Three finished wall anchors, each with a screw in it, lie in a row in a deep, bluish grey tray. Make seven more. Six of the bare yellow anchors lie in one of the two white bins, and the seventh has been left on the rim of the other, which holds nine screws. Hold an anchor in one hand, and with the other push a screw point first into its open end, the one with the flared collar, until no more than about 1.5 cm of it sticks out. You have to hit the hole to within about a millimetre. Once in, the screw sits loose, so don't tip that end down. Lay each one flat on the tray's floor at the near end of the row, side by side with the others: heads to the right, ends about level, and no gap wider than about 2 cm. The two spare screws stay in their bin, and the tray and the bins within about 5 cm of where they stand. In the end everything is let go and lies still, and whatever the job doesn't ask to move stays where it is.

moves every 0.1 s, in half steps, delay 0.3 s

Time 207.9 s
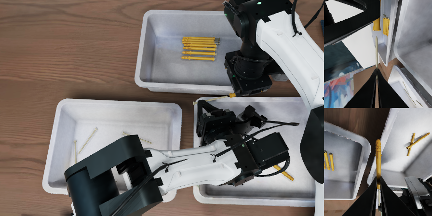C568 R530685332488598485530489405007 L508678326467529590488593465003

R497500499502492504506
R494500497501488506500
R491498496499490507500
R489498492498496508500
R488498490497500506500
R488498490497502506500
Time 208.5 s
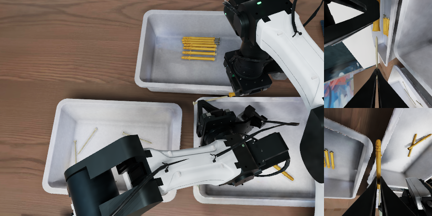C568 R529685332486598485534491406007 L508678326467529590488593465003

R491498491496502505500
R494498492
R494500492
R493500495
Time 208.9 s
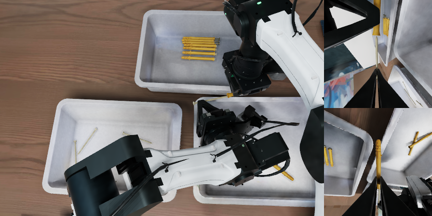C568 R528685332484598485534491407007 L508678326467529590488593465003

R493500495
R493500495
R493500495
R494498497
R494498497
R495498498
R496498497
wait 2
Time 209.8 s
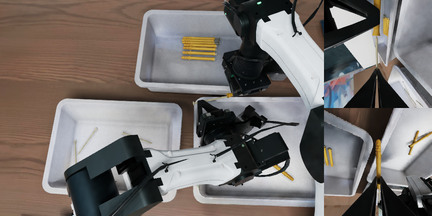C568 R528685332484597484533491406007 L508678325467529590488593465003

hold
R502500499502500499500
R505500502
R504500500504490498500
R504500500504482500500
R504500500505474502500
R504500500508468502500
R502500499506476503500
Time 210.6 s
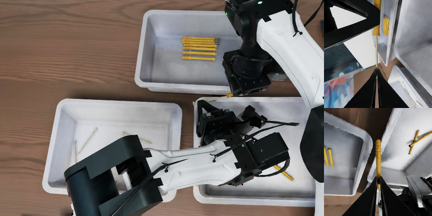C568 R528685332483597484534491407007 L508678325467529590488593465002

R498498496503484505500
R504500495502490499500
R508502498503492496500
R510502502504494495500
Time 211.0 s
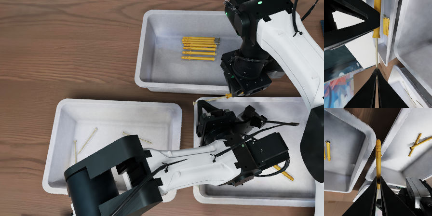C568 R526684332480597483544493410007 L508678325467529590488593465003

R510502502504494495500
R512502501503494494500
R513502500503494494500
R512502501503496494500
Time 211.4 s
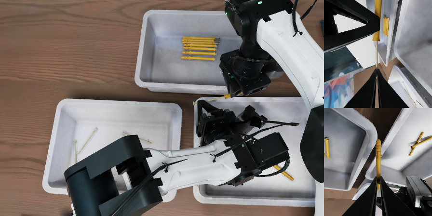C568 R526684332479596483545494411007 L508678325467529590488593465002

R511502499503496494500
R511502499502498495500
R508500498
R506498499
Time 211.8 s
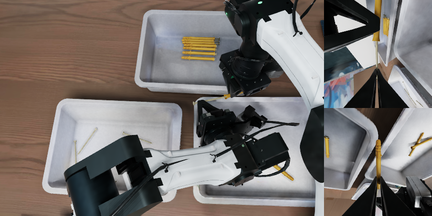C568 R526684332480596483546494412007 L508678325467529590488593465002

hold
hold
hold
hold
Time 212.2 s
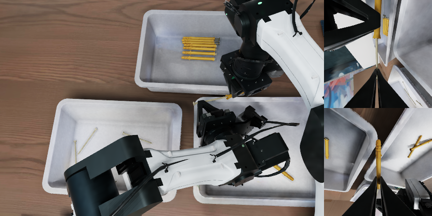C568 R527685332481597483547494412007 L508678325467530590488593465002

R496496497501498502500
R492496498500494504500
R491494496501502502500
R491494496500510500500
R492492493497520495500
R491492491497528490500
R490492494497530490500
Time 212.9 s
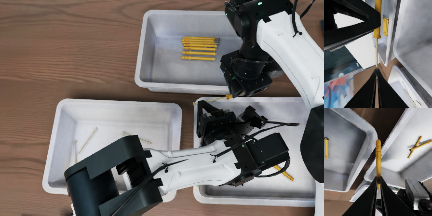C568 R527685331482597484547494412007 L508678325467530590488593465003

R492492493497532490500
R482490491496524493500
R474488489497516495500
R454484486499508498500
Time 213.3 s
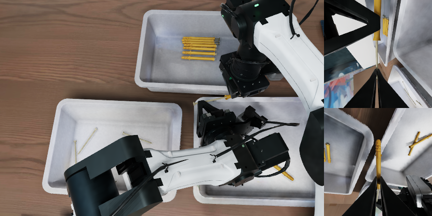C568 R526685331484598485536491407007 L508678325467530590488593465003

R438480481
R430480478
R433482481497506504500
R451488488496506505500
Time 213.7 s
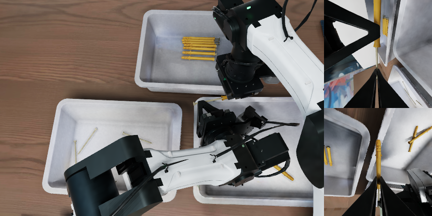C568 R522683329487598486532490406007 L508678325467530590487593465003

R464494492496506505500
R475498495493506504500
R478500496493504504500 L502504499
R479502495493502504500 L502504499
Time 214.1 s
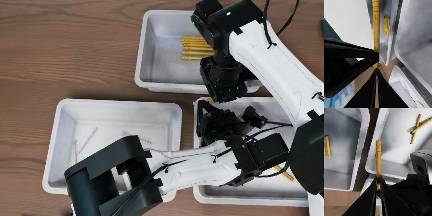C568 R516681327488599488531492405007 L508678325467528590487593466003

R479504495493502504500 L502504499497500499533
R482504496493502504500 L502504499497500499533
R481504499496502505500 L502504499497500499520
R477510492491502505500
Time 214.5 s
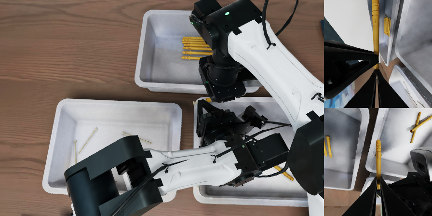C568 R516680327488599488530492405007 L508677325467528590487593467014

R479510491491502505500 L501496502
R477510492491502505500 L501496502
R479508491492500506500 L501496502
R482506491494500506500 L501496502
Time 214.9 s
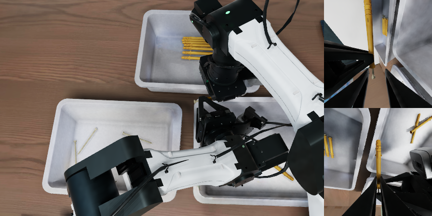C568 R516680328489599489529493405007 L508679325467530590488593464034

R495506491494500506500 L501496502
R505506493494498506500 L501496502
R512508493494498506500 L501496502
R512508493494498506500 L501496502
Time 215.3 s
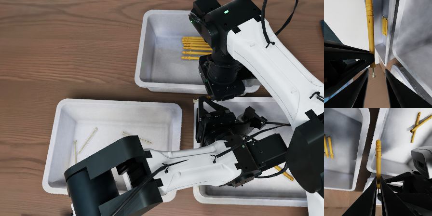C568 R516680328489599489529492404007 L508679325467530590488593464034

R519508492 L501496502
R524506494
R528506497
R529502498
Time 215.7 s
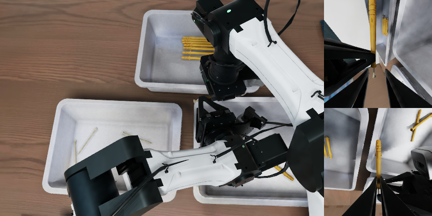C568 R516681328486598486528491404007 L508678325467530590488593465034

R532498501
R529496503
R524492503
R522490504506498499500
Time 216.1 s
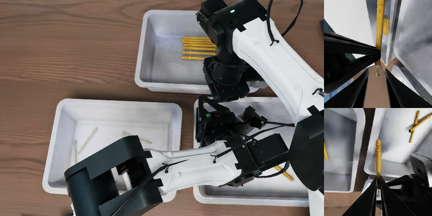C568 R518683327485598483529488405007 L508678325467529590487593466034

R521490505505500497500
R520490503505500497500
R521488505506500499500
R517490502505498497500
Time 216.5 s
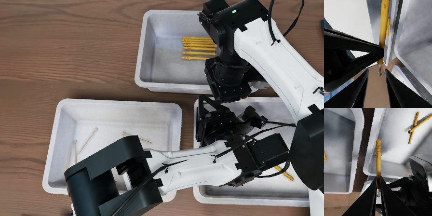C568 R518683327485597483530488405007 L508678325467528590487593466034

R514490504506498499500
R509492504505500497500 L499506498
R507496505 L499506498
R506498506 L499506498
R506500506 L497506499
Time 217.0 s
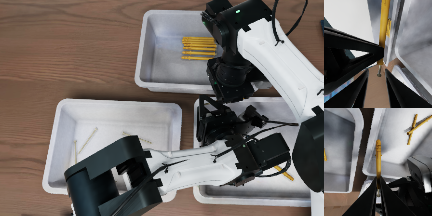C568 R519682326485597483531489405007 L508677325467528590488593466034

R505500504 L497506499
R502500504 L499506498
L499506498
L499504498
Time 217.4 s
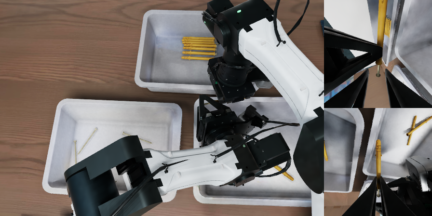C568 R520682327486598484530489405007 L508677325467528590488593466034

L497504499
L497504499
L499504498
L499504498
L497504499
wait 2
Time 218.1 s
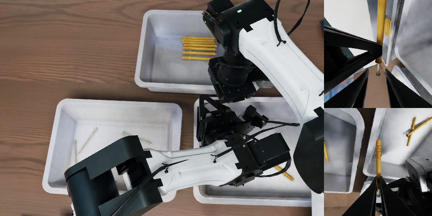C568 R520682327486598484530489405007 L508677325467528590488593466034

R505500504
R509500509
R507500510
R505500509
R501500506 L499502498500500500466
R498500505 L499502498500500500466
R498500505 L497502499500500500489
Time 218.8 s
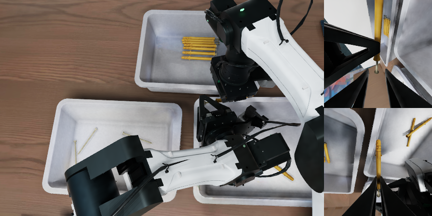C568 R521682327486598484528489405007 L508678325467529590488593466034

R500500504 L497500499500500500495
R500500504 L497500499500500500495
R500502504 L499502498500500500495
R500502504 L499502498
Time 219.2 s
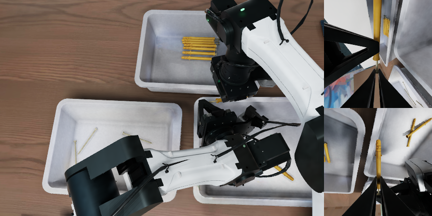C568 R521682328486598485529489405007 L508678325467529590488593466007

hold
R486500499
R472496494 L499504498
R456492489 L499504498
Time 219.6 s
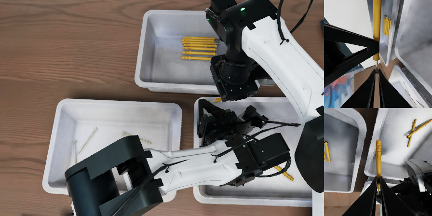C568 R521681328486598485530490405007 L508677325467528590487593467007

R449490489 L500504500
R445488486 L500506500
R458492488 L502506499
R468494490 L502506499
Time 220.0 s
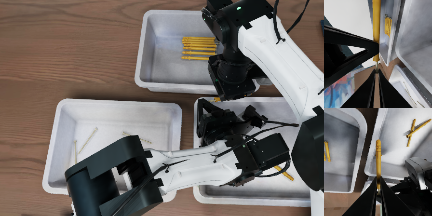C568 R518680328488598485530489405007 L507677326467527590487594467007

R473496492 L502504499
R476496493 L502504499
R477496492
R478496493
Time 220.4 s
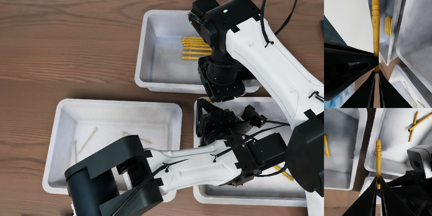C568 R515680327488598485530490405007 L507677326466527590487594468007

R477496492
R486498494
R491498496
R498500496
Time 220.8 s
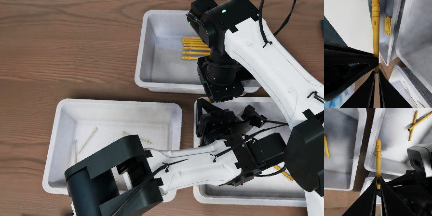C568 R515680327489598485529489405007 L507677326466527590487594467007

R503500496
R507502496
R509504495
R509504495 L502500499498500501520
R506502494 L500500500498500501520
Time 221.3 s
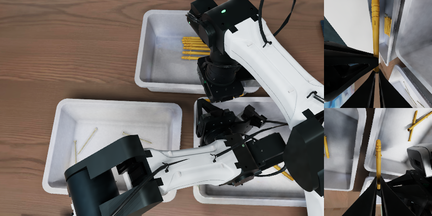C568 R515680327489598485529489405007 L507677326467527590488594467007

R506500494 L500496500503500501513
R504500491 L497486504509500504500
R503500489 L497486504509498504500
R503500489 L497486504509498504500
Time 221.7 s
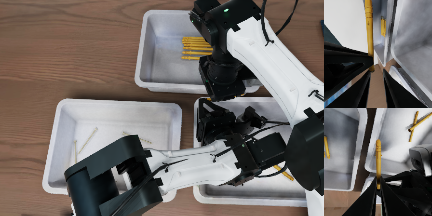C568 R515680327488598485529489405007 L508680325468533589489592462026

R504500491 L499486503508498502500
R502498492 L500486504509498500500
R502498495 L502488504507498501500
R502500495 L502490504
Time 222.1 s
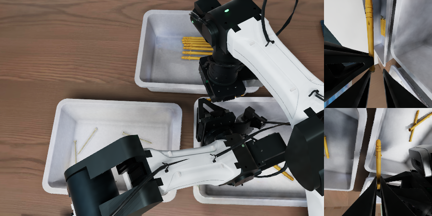C568 R516680327487598485529489405007 L508680325467532589488592463026

R500502496 L504492503
L506494503
L506496503
L505496502
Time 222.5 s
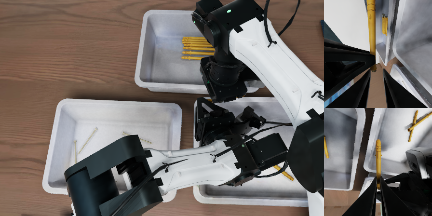C568 R516680326487598485530489405007 L507678325466529589487593465025

L505496502
L505496502
L503498501
hold
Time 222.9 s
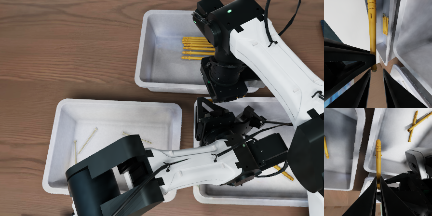C568 R516680327487598485529489405007 L507678325466529589487593465025

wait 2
R507502501 L481500494
R514504504 L462498488
R521506505503500496500 L433500481497502499500
R522504507506498494500 L410498475495504503500
R521500509510500493500 L415498477492504506500
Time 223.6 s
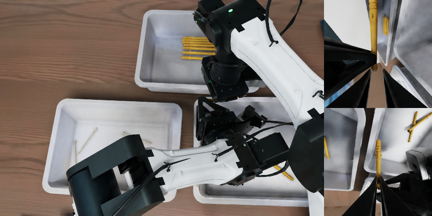C568 R517681327487598484529489405007 L507678325467529590488593466025

R520494512518500486500 L425506483479508511500
R520494512525500475500 L431514489467512511500
R517494511524500473500 L434518492456518510500
R514494509519502476500 L441524491449524511500
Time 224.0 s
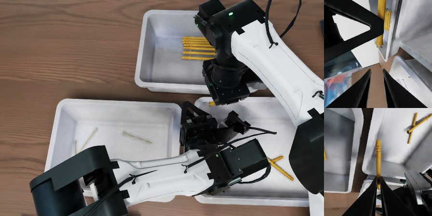C568 R518682326488598486530490405007 L497676322470529591491594467025

R514496509515472485500 L447532490444530509500
R515498510513442491500 L452538487441532509500
R512496510511404494500 L455540483440534507500
R508494507509380495500 L459542479439536505500
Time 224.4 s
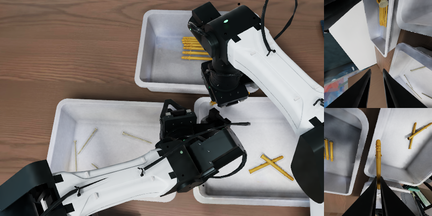C568 R519682327497600494533495406007 L487674322474544586488587452025

R508494507507364496500 L460544476437538501500
R507494505507356496500 L466542475437538497500
R506494506507352496500 L473534476441538491500
R506494506505350497500 L483522480444540484500
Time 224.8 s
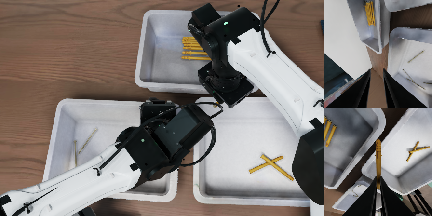C568 R519682327499600495574498432007 L478675323481564574482572433025

R505494504506348499500 L488514481446538479500
R506494506506348499500 L491514482447538476500
R505494504505358497500 L492536481447538474500
R505494504505370497500 L494564480447538472500
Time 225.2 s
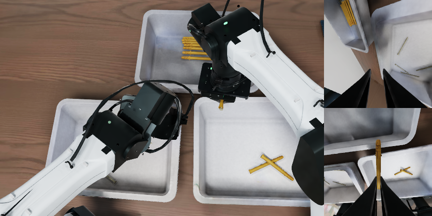C568 R519682327499600495600501497007 L469678321487583554477550417025

R503494514505406497500 L497586477451536472500
R501494520507436496500 L503590476458532472500
R500494525507462496500 L507582476466528475500
R494494553510464493500 L511592469473524478500
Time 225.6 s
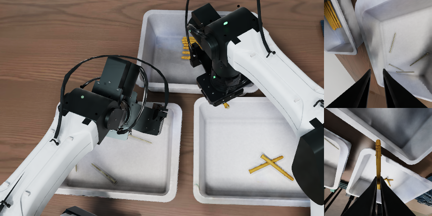C568 R520682327500600496582502557007 L462685321498595531473530408025

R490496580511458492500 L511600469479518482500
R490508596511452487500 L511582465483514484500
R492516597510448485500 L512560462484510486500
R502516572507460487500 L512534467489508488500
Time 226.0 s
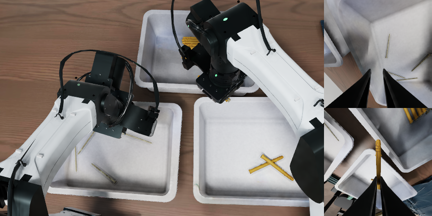C568 R518679333500600501569499573007 L461697323507597522468523408025

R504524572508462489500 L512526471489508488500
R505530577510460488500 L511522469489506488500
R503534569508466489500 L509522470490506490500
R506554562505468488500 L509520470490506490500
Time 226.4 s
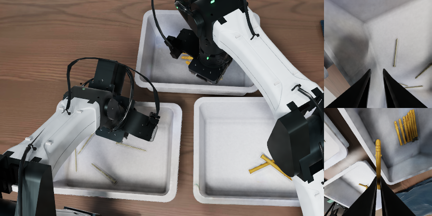C568 R515680344503600506550493586007 L461702322508598520466521408025

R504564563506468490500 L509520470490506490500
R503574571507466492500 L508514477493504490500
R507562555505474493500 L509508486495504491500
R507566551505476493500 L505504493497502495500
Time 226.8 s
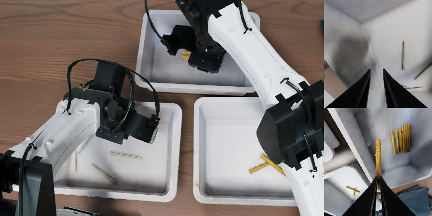C568 R514685353504599511534488593007 L462703320509598517466519408025

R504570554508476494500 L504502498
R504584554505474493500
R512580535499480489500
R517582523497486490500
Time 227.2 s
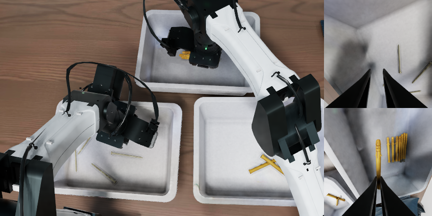C568 R512693362501598518521482596007 L463704318513598515465518408025

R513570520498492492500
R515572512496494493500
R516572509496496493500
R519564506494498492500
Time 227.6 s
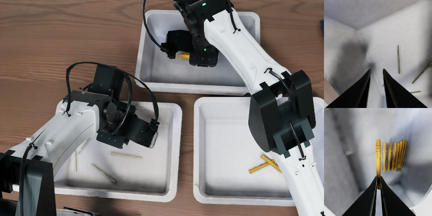C568 R511702366501598520512480597007 L463704318514598515465519408025

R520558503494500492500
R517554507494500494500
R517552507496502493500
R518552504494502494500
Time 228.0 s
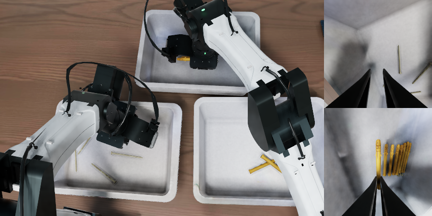C568 R511707367501598520509480598007 L463704318513598515465518408025

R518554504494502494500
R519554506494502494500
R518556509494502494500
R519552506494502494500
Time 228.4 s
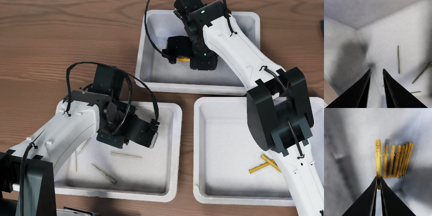C568 R511709368501598521509479597007 L463704318513598515465518408025

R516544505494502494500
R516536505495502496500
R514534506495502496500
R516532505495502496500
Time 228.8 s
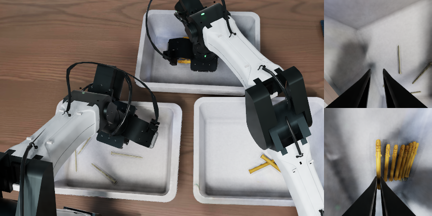C568 R512711368501598520509480598007 L463704318513598515465518408025

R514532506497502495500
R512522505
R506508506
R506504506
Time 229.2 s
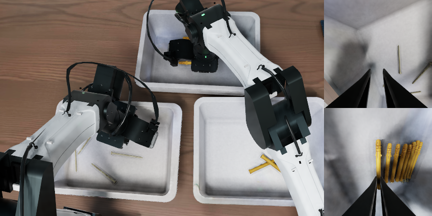C568 R513715368502598518509482598007 L463704318513598515465518408025

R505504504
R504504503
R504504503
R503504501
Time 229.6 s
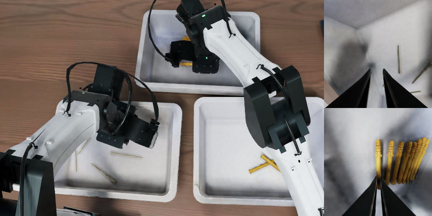C568 R513715369503598518509482598007 L463704318513598515465518408025

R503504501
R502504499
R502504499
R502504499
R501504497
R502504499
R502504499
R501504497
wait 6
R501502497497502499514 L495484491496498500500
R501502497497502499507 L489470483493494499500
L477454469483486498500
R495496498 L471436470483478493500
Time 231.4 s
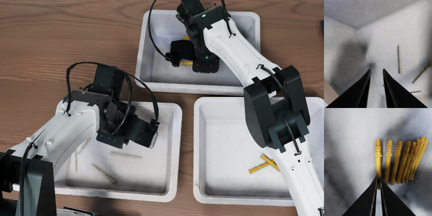C568 R514716369504598519509481598012 L463704318513598514465518408025

R493472504503500505500 L473442478485474490500
R492448506508500507500 L478460480488474486500
R492422506512500510500 L490490490493480488500
R491396505513500511500 L500508500499488489500
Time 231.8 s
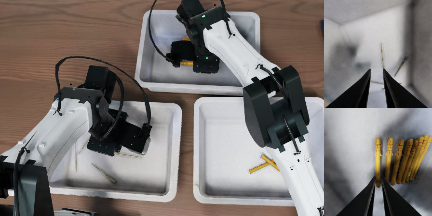C568 R514716369505598519509481598014 L456700308511599498474501404025

R501378484506500511500 L505520502500494491500
R505362468499500512500 L507528496498496492500
R505360468498500513500 L508528494497496495500
R503368462496500514500 L508516494499498494500
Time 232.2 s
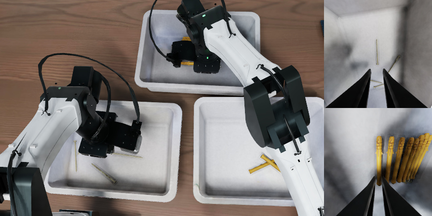C568 R516714367506599516509483598014 L454701307514599496481498402025

R503378455494500514500 L507506496499498494500
R506382447491500516500 L508500498499498494500
R498394467498500517500 L506498499
R492410477503500519500 L506498499
